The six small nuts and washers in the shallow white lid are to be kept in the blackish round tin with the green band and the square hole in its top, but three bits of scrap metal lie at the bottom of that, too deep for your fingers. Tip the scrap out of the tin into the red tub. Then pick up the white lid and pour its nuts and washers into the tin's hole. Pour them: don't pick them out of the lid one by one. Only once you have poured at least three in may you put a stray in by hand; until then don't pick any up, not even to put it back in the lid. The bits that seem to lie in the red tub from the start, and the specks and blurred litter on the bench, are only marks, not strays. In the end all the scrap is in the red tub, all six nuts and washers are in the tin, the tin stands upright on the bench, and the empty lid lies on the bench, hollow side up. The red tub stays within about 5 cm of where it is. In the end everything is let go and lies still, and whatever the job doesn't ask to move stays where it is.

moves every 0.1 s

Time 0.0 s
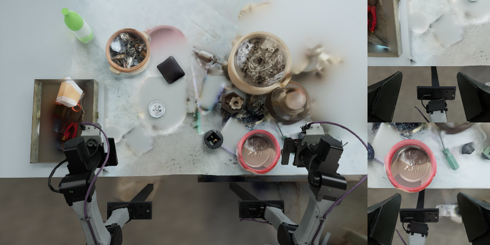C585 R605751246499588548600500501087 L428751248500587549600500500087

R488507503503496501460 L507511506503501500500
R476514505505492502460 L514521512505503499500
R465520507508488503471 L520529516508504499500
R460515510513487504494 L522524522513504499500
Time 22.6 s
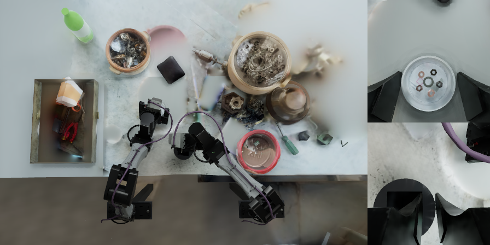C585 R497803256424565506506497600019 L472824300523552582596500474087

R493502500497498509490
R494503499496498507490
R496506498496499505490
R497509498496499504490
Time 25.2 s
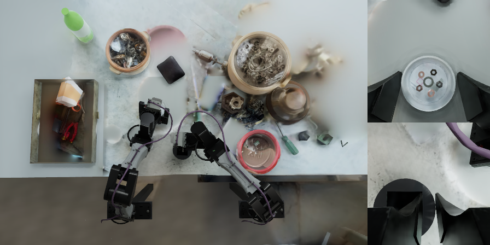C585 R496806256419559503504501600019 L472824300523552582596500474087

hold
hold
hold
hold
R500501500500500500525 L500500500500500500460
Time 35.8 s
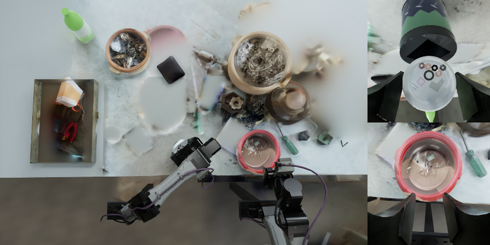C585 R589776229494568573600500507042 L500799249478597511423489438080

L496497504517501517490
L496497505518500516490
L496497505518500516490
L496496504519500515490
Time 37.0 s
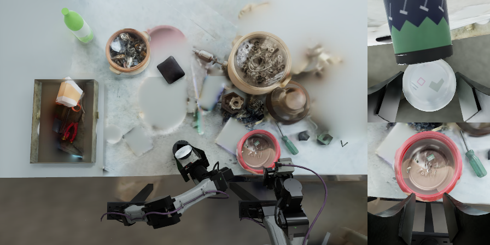C585 R589776229494568573600500507042 L502800245447564557419484443080

L501489507517502504490
L500489508512500501490
L499490507509500500490
L500478505506499498490
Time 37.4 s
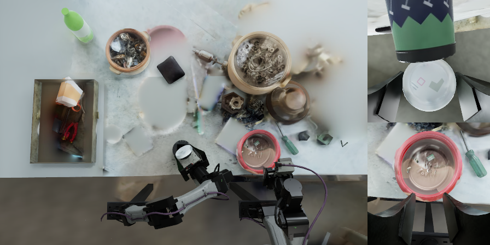C585 R589776229494568573600500507042 L502799245447556563419487443080

L500465505504498496490
L500461504501496489490
L499459504497493483490
L496468502493491478490
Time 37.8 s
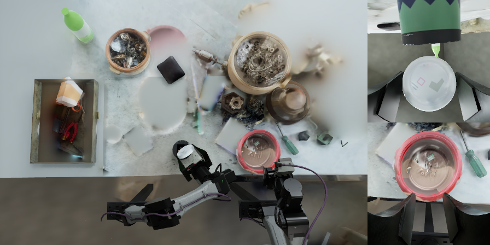C585 R589776229494568573600500507042 L504794245451562561419494441080

L494475504491490475490
L491484507489490475490
L493490510489491473490
L496493515490491471490
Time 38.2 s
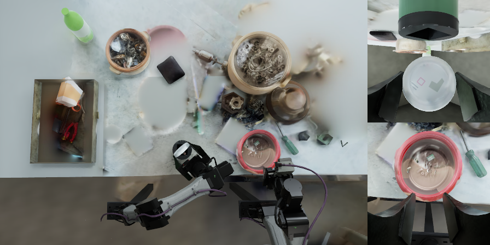C585 R589776229494568573600500507042 L501791247458577547426501433080

L497493519491491469490
L496495522491492469490
L495496524491492469490
L495497526491493469490
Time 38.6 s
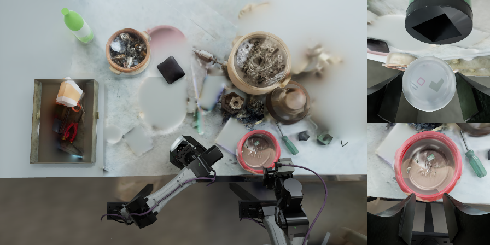C585 R589776229494568573600500507042 L496792254474591533436509424080

L496498528492493469490
L496499530492494468490
L496500531493494468490
L497500533493494468490
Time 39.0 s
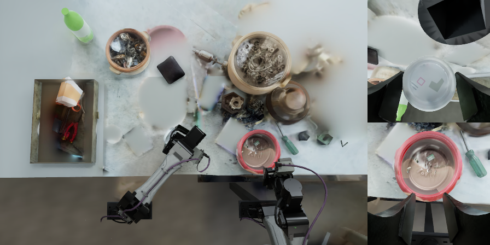C585 R589776229494568573600500507042 L490796263493598519448513416080

L498500534494494467490
L499501536495494467490
L500503538495494467490
L501506540495495468490
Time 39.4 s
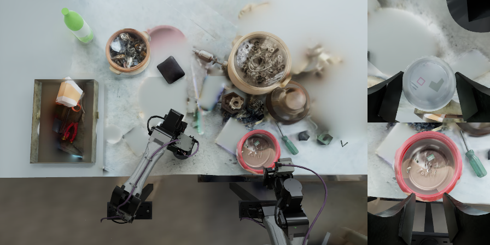C585 R589776229494568573600500507042 L483800271516598509462515409080

L503508542494495468490
L503507542495495468490
L503504542496494467490
L502502540496494467490
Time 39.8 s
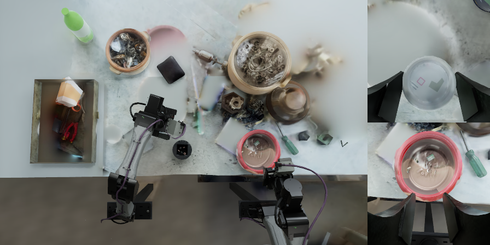C585 R589776229494568573600500507042 L478807281539592501474511404080

L502501540496493467490
L502501537495493468490
L501501533494493468490
L502502527493493468490
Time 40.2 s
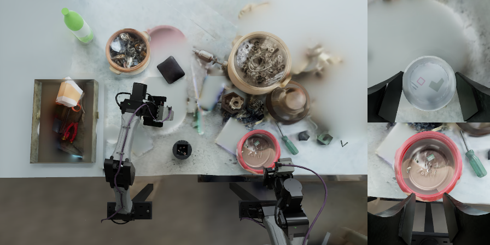C585 R589776229494568573600500507042 L475813292561579499487509401080

L502502521492493468490
L504505515493494472490
L506505511495495476490
L508504509497496479490
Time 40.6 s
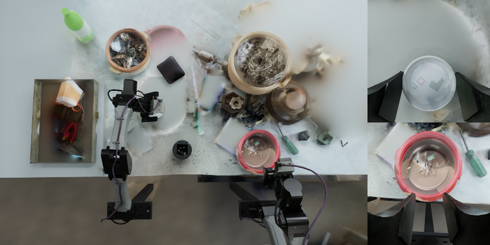C585 R589776229494568573600500507042 L474819295576565496495500400080

L507501510499496482490
L505502512500496484490
L503501511500497487490
L502502510501497489490
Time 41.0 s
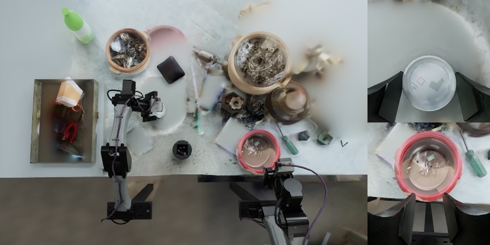C585 R589776229494568573600500507042 L475822295581558495496497400080

L502501510501497491490
L501499510503497491490
L501502509502497491490
L500504508501497492490
